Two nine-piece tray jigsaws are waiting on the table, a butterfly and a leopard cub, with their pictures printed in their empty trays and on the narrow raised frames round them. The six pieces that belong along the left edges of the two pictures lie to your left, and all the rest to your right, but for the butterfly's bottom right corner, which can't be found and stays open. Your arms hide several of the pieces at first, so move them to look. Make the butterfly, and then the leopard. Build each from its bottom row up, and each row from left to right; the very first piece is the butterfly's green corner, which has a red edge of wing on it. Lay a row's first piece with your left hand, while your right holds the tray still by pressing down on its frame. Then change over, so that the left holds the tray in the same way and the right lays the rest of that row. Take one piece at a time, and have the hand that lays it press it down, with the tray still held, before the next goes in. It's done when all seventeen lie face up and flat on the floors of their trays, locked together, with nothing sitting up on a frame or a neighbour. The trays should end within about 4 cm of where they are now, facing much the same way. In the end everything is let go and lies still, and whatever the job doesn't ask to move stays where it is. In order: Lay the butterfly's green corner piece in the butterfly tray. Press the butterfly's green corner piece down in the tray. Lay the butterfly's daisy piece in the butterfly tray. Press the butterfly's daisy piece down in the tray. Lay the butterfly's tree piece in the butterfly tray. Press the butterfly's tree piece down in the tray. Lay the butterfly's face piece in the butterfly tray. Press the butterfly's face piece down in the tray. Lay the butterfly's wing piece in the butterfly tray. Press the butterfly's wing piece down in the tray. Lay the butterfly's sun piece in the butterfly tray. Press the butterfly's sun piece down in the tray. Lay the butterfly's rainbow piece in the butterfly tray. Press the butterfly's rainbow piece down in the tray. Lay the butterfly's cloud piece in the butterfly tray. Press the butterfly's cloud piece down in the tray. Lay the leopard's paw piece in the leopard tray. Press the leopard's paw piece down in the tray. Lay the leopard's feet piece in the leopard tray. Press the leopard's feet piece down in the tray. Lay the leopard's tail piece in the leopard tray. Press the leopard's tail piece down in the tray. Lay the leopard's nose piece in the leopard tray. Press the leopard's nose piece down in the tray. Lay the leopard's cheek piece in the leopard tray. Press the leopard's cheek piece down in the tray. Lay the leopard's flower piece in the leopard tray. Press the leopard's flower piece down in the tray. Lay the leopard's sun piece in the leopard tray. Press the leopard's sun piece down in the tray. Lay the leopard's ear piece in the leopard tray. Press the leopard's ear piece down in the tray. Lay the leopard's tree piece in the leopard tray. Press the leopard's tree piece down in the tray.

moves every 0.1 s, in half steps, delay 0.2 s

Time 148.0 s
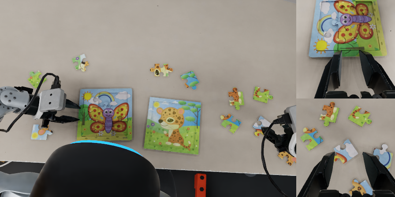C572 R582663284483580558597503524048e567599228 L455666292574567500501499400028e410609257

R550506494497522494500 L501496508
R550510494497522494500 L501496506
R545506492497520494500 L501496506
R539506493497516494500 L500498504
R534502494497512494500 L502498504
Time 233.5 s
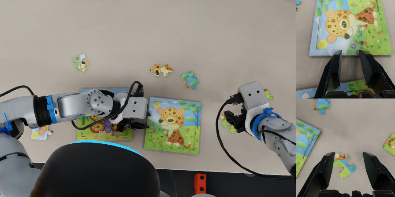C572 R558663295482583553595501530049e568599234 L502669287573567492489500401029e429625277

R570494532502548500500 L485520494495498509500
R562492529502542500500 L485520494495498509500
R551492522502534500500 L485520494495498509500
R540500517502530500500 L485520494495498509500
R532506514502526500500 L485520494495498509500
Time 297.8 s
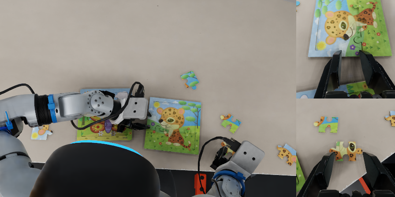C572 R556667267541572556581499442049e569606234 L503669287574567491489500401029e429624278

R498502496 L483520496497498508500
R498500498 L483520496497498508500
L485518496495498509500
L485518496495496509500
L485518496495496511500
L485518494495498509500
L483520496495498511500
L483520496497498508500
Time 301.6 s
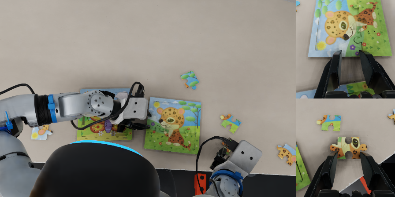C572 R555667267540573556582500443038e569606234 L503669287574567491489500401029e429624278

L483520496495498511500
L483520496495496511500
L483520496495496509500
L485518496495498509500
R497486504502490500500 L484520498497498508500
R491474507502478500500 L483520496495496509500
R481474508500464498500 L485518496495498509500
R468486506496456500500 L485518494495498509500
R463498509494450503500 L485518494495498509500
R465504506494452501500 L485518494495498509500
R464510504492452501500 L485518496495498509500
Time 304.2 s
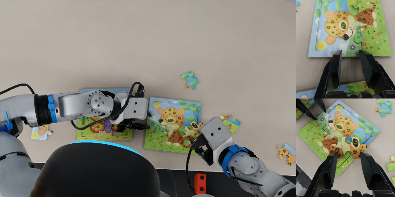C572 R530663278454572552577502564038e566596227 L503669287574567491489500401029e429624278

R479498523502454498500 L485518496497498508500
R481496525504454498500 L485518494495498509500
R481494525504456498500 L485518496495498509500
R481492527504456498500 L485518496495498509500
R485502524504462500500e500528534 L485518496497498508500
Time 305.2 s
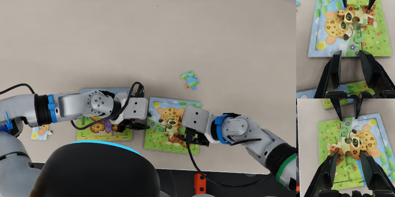C572 R520667282432572514524503597038e567605243 L503669287574567491489500401029e429624278

R502504518506490501500 L485518494495498509500
R500506518506486501500 L485518496495498509500
R502502516504492500500 L485518494495498509500
R504498514 L485518494495498509500
R504494514 L485518496497498508500
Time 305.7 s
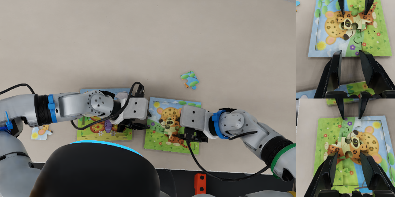C572 R519669282431572508513502599038e567607246 L503669287574567491489500401029e429624278

R504492514 L485518496495498509500
R503492512 L485518496495498509500
R503492512 L485518496495498509500
R501492512 L485518496497498508500
R501492510 L485518494497498508500
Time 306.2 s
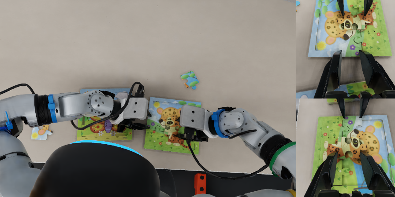C572 R520670283431572507512502599038e567608247 L503669287574567491489500401029e429624278

R501496506 L485518494495498509500
L485518496495498509500
L483520496495496511500
L485518496497498508500
L485518496497498508500
L483520496495496511500
R500502502 L483520496495496509500
R502506504 L483520496495496509500
R500506504 L484520498497498510500
R500504500 L483520496495498511500
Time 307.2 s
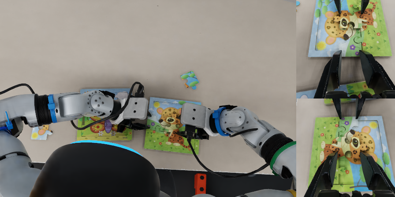C572 R520669284431572509513501599038e567608247 L503669287574567491489500401029e429624278

L483518496495498509500
L485518496495498509500
L485518496495498509500
L485518494495498509500
L485518494495498509500
L485518494495498509500
L485518496495498509500
L485518496495498509500
L485518494495498509500
L485518494495498509500
L485518494495498509500
R500500500500500500514 L485518496495498509500
R500500500500500500510 L485518496495498509500
R500500500500500500505 L485518494495498509500
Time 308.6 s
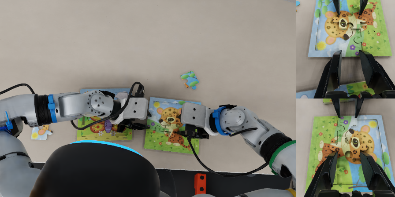C572 R520669285431572509513501599040e566608247 L503669287574567491489500401029e429624278

L485518494495498509500
L485518494495498509500
L485518496495498509500
R500492500 L485518496495498509500
R500482500 L485518496495498509500
R490486501500500500468 L485518494495498509500
R476494505500500500468 L485518494495498509500
R476502505500500500480 L485518494495498509500
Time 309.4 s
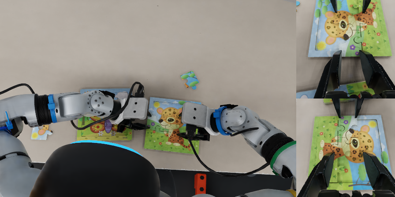C572 R520668284432572508513501599043e566608247 L503669287574567491489500401029e429624278

R483504506 L485518496495498509500
R493508505 L485518496497498508500
R494510503 L485518494495498509500
R502512500 L485518496495498509500
R506514499 L485518496495496509500
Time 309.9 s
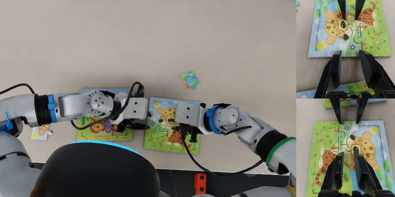C572 R517669285431572507512502599017e566608249 L503669287574567491488500401029e429624278

R506510497 L485518496497498508500
R507512495498502496500 L485518494497498508500
R511516493493502495500 L485520496495498511500
R511518491493504493500 L483520496495496511500
R513518490493504493500 L483520496495496509500
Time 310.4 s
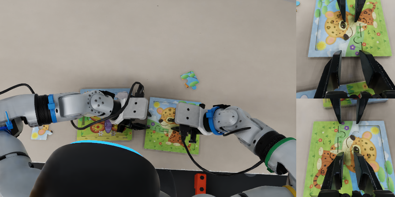C572 R516670285430571508512500599017e566609249 L503669287574567491488500401029e429624278

R513518490493504493500 L485518496497498508500
R513518490493504493500 L483520496497496508500
R513518490493504493500 L483520496495496509500
R511516491493502495500 L483518496495496509500
R513518490493504493500 L483518496495498511500
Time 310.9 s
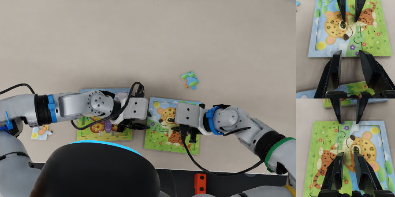C572 R516670285430571508512500599017e566609249 L503669287574567491489500401029e429624278

R511516491493504493500 L483520496495498511500
R511518491493504493500 L483520496495498511500
R513518490493504493500 L483520496495496509500
R513518490493504495500 L485518496495498509500
R513516490493504495500 L485518496497498508500
R511516491493504495500 L485518496495498509500
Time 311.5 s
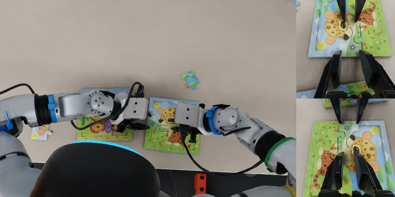C572 R516670285430571508512501599017e566609249 L503669287574567491489500401029e429624278

R511518491493504493500 L485518496495498509500
R511518491493504495500 L485518496495498509500
R499504492496502497500 L485518494495498509500
R487488494500502500500 L485518494495498509500
R489478495500504498500 L485518494495498509500
R493468495500506500500 L485518496495498509500
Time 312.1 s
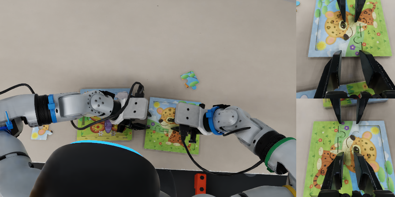C572 R516670285431572508512500599017e566609248 L503669287574567491489500401029e429624278

R518458502500516496500 L485518496495498509500
R540452501499526494500 L485518496495498509500
R563466500497528494532 L485518494495498509500
R570484499498524496532 L485518494495498509500
R565496502498518496521 L485518494495498509500
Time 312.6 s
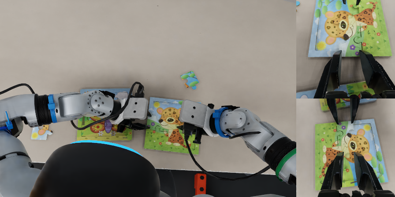C572 R521663284436575516524500597023e567603243 L503669287574567491489500401029e429624278

R573498503497520494500 L485518496495498509500
R577500501497520494500 L485518496495498509500
R575500501498522496500 L485518494495498509500
R577500501498522496500 L485518494495498509500
R577500501498522496500 L485518496495498509500
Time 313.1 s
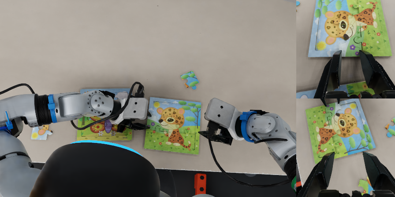C572 R537662284442578524538500593049e568600236 L503669287574567491489500401029e429624278

R575500501498520496500 L485518496495498509500
R548500500498514498500 L485518496495498509500
R540506501498514496500 L485518496495498509500
R536512500498516496500 L485518494495498509500
R538516499498516496500 L485518496497498508500
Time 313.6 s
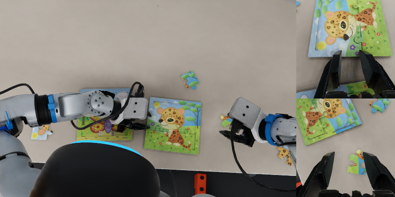C572 R550662285447580529549501587049e568599234 L503669287574567491488500401029e429624278

R532514500498514498500 L485518496497498508500
R529512503500512498500 L485518496497498508500
R520508502500510498500 L485518496495496509500
R516508500500510498500 L485518496495496509500
R516510500500510498500 L483518496495496511500
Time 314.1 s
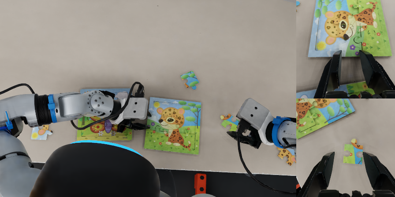C572 R555665285451581532555501583049e568600235 L503669287574567491488500401029e429624278

R518514500498510498500 L483520496497498510500
R518514500498510498500 L483520496495498511500
R514510500500508498500 L483520496495498509500
R510504499500506498500 L483520496495496509500
R506502499 L485518496495498509500
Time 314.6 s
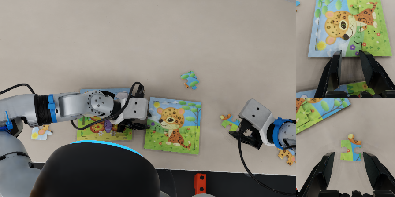C572 R558667285453582533559501581049e568601235 L503669287574567491489500401029e429623278

R506502499 L485518496495498509500
R506500499 L485518494495498509500
R506500499 L485518496497498508500
R504500500 L485518496495498509500
R504500500 L485518496495498509500
L485518496495498509500
L485518496495498509500
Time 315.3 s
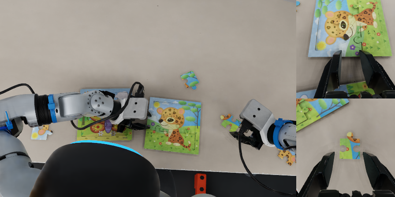C572 R558668285454582534560501580049e568601235 L503669287574567491489500401029e429623278

L485518496497498508500
L485518496495498509500
L485518496495498509500
R502502502 L485518494495498509500
R502506504 L485518496497498508500
R502514502 L485518496497498508500
R500522500 L485518496497498508500
R500526496498500500500 L485518496497498508500
R499524494 L485518496497496510500
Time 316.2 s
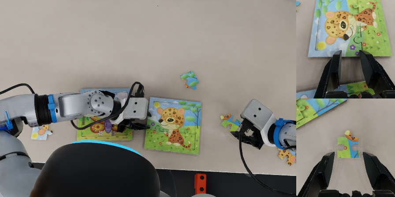C572 R559669285455582534561501579049e568601236 L503669287574567491489500401029e429623278

R499516494 L483520496495496511500
R498510496 L483520496495496511500
R497510494494500501486 L483520496495498509500
R497510494494500501486 L485518496495498509500
R499510494494500499491 L485518496495498509500
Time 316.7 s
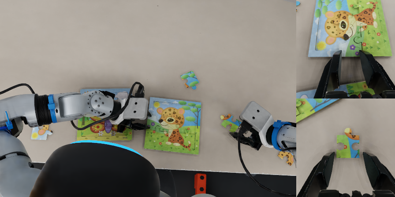C572 R559671285454582535561500579047e568603237 L503669287574567492489500401029e429623278

R499510492 L485518496495498509500
R497508492 L485518496495498509500
R497508492 L485518496495498509500
R498500496498500500507 L485518496495498509500
R498490500 L485518496495498509500
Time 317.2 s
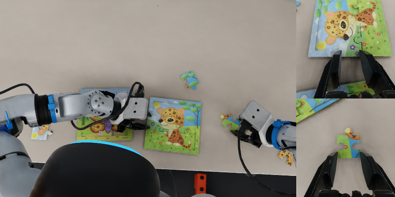C572 R559671285454582535561500579038e568603237 L503669287574567492489500401029e429623278

R498480500 L485518496495498509500
R498470500 L485518496495498509500
R497472504 L485518496495498509500
R497482504 L485518496495498509500
R497490504 L485518494495498509500
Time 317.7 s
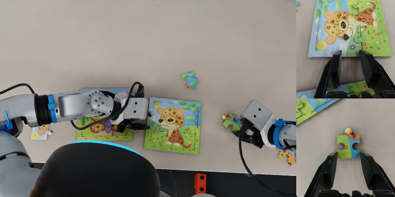C572 R560669285455583533562502578038e568602236 L503669287574567491489500401029e429623278

R499492504 L485518496495498509500
R499492504 L485518496497498508500
R499492506506498501500 L485518496497498508500
R497492504 L485518496497498508500
R499496504 L485518496495498509500
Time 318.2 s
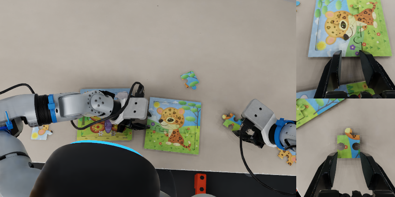C572 R560668285455583533562502578038e568601236 L503669287574567491489500401029e429623278

L485518496495498509500
L485518496495498509500
L485518496495498509500
L485518496497498508500
L485518496497498508500
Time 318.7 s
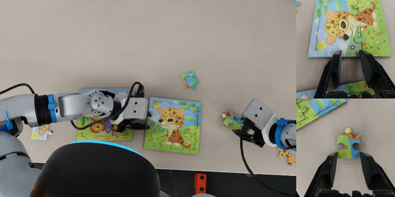C572 R559667285454582535561501579038e568601235 L503669287574567491489500401029e429623278

R482486498500490500500 L485518496497498508500
R464474498500480500500 L485518496495498509500
R439474495498468498500 L485518496495496509500
R423484493498464498500 L485518496495498509500
R435492492498472498500 L485518496497498508500
R435496492500472498500 L485520496497498508500
R435500496500472498500 L485518496495498509500
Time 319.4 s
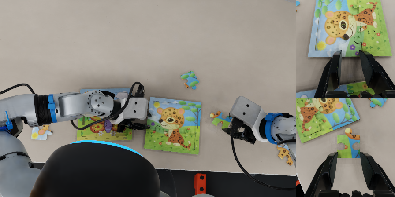C572 R549663285449582527548501588038e568599235 L503669287574567491489500401029e429623278

R435500496500472500500 L485518496495498509500
R447510496500474500500 L485518496497498508500
R461516497502478498500 L485518496497498508500
R468518500502480498500 L485518496497498508500
R475514497502484498500 L485518496495498509500
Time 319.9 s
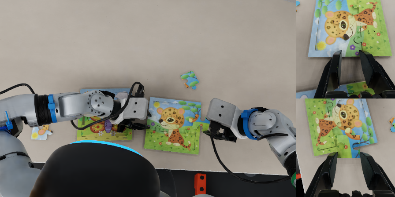C572 R537664284444582516530502595038e568600238 L503669287574567491489500401029e429623278

R479512496500486498500 L485518496495498509500
R488510497500490498500 L485518496495498509500
R488512497500488500500 L485518496497498508500
R490512497500488500500 L485518496497498508500
R490514497500488500500 L485518496497498508500
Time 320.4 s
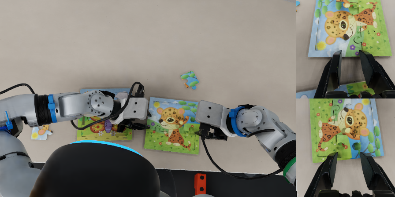C572 R532666284443582511521501598038e567602242 L503669287574567491489500401029e429623278

R491514495500488498500 L485518496495498509500
R493510495500492498500 L485518496495496509500
R498506496 L485518496497498508500
R500502496 L485518496497498508500
R500502496 L485520496495498511500
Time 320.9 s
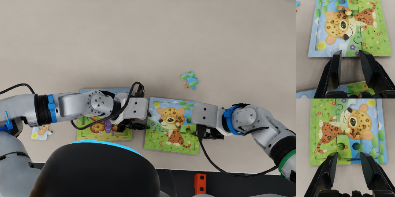C572 R530669284443582508514500599038e567604244 L503669287574567491489500401029e429623278

R500502496 L485518496495498509500
L485518496495496509500
L485518496497496508500
L485518496497498508500
L483520496495496509500
L483520496495496509500
L485518496495496509500
L483520496495498509500
L483520496495498511500
L485518496497498508500
R498502502 L485518496495498509500
R498506500500496500500 L485518496495498509500
R498506500 L485518496495496509500
L485518496495498509500
L485518496495498509500
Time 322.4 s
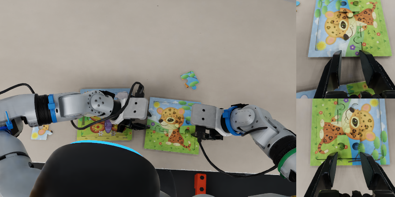C572 R530669283443582507512501599038e567604244 L503669287574567491488500401029e429623278

L485520494497498508500
L485518496495498509500
L485518496495498509500
L485518496495496509500
L485518496495496509500
L485518496497498508500
L483520496495498509500
L483520496495498509500
L485518496495498509500
L485518496497496508500
L485518496497496508500
R502500500 L485518494495498509500
L483520496495496511500
L483520496495496511500
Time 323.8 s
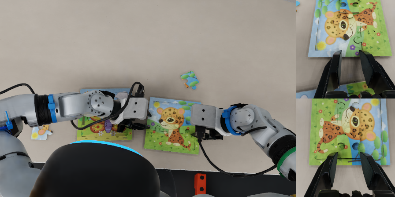C572 R530670283443582506512501599038e567605245 L503669287574567491488500401029e429623278

L483520496495498511500
L483520496495498511500
L483520496495498509500
L485518496497498508500
L485518496495498509500
L485518496495498509500
L485518496495498509500
L485518494495498509500
L485518494495498509500
L485518496495498509500
L485518496495498509500
R500500500500500500514 L485518496495498509500
R500500500500500500510 L485518496495498509500
R500500500500500500505 L485518496497496508500
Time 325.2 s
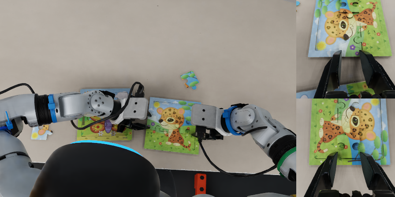C572 R530670283443582506512501599040e567605245 L503669287574567491488500401029e429623278

L485518496497496508500
L485518496495498509500
L483520496495496511500
R500490500 L483520496495498509500
R500482500 L485518496497498508500
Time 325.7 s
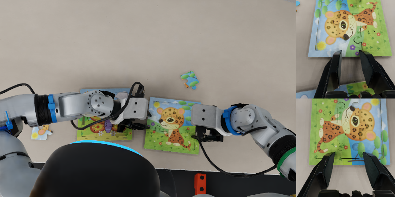C572 R530670283443582506512501599049e567605245 L503669287574567491489500401029e429623278

R488484503500500500460 L485518496497498508500
R472490505500500502460 L485518496495498509500
R471500508500500502473 L485518496495498509500
R477504507502500502493 L485518496495496509500
R487506506 L485518496495498509500
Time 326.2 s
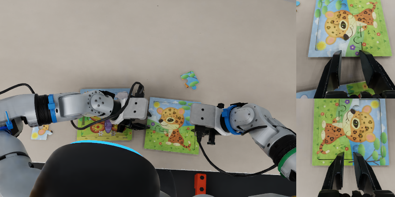C572 R529668283444582505512502599011e567604245 L503669287574567491489500401029e429623278

R492508503 L485518496495498509500
R496512500500500500500 L485518496497498508500
R500514498 L485518496495498509500
R503512496498500498500 L485518496495498509500
R505512493496502497500 L485518494495498509500
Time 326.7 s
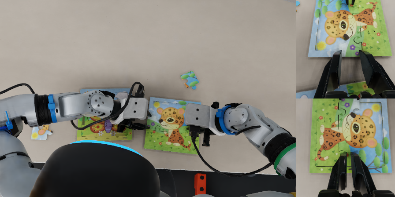C572 R527670283443582506512501599006e567605246 L503669287574567491489500401029e429623278

R507514491494502497500 L485518494495498509500
R507516491494502497500 L485518496497498508500
R507514491494502497500 L485518496495498509500
R507514491494502497500 L485518496495498509500
R507514491496502497500 L485518496495498509500
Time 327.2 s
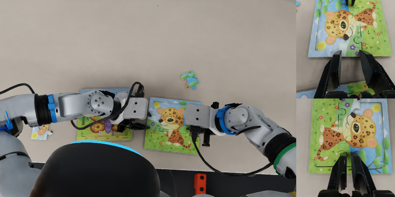C572 R527670283442581506511501599006e567605246 L503669287574567491488500401029e429623278

R507514491496502497500 L485518496495498509500
R507514491495502495500 L485518496495498509500
R507514491493502495500 L485518496497498508500
R507514491493502495500 L485518494497498508500
R507514491493502495500 L485518496497498508500
R507514491496502497500 L483518496495496511500
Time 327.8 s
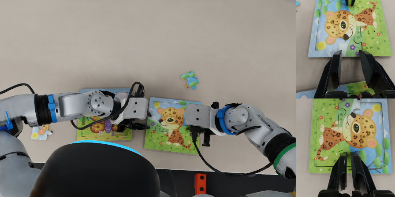C572 R527670283442581505511501599006e567605246 L503669287574567491488500401029e429623278

R507514491496502497500 L483520496495496511500
R507514491496502497500 L483520496495496511500
R507514491493502495500 L483520496497498508500
R507514491493504495500 L484520498497498508500
R500502496498502496500 L483518496495498509500
R490488503500502500500 L483518496495496509500
R496478502501502510500 L485518496495498509500
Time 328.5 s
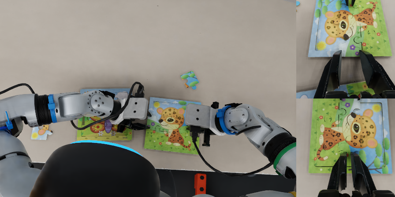C572 R527670283442581505511501599006e567605246 L503669287574567491489500401029e429623278

R502470502502500520500 L485518496495498509500
R527476503506498535524 L498502498499498504500
R551490504509496543524 L512484499500500500500
R541496507510498531514 L508474499500496502500
R520490514510498515500 L506464499500490500500
